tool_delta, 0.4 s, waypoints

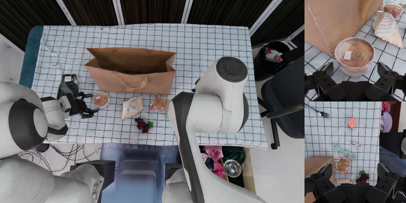R 173 701 176, -1 100 1, -3 1 -100, 85. L -316 980 253, 69 61 38, 48 -1 -88, 85. Camera 1026, 0 97 26, 100 0 0

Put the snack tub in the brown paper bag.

L503499514500500500500
